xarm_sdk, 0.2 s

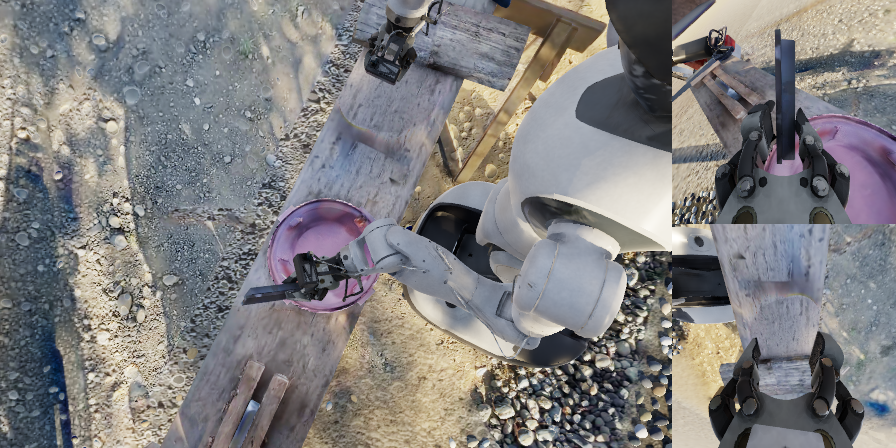R 423 -120 231, 1 30 -95, 100 -1 1, 72. L 401 426 155, 62 71 -33, 67 -70 -25, 26. Camera 288 415 1106, 9 -18 -98, -90 -44 0
right.set_servo_cartesian([423.3, -120.2, 230.8, 179.6, -17.6, 89.4])
right.set_gripper_position(509)
left.set_servo_cartesian([400.7, 425.8, 154.5, -142.9, -65.3, 8.9])
left.set_gripper_position(184)

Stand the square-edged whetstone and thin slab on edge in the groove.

right.set_servo_cartesian([421.6, -122.2, 227.9, 179.8, -17.1, 89.3])
right.set_gripper_position(515)
left.set_servo_cartesian([393.6, 474.0, 146.0, -165.3, -61.7, 44.6])
left.set_gripper_position(0)
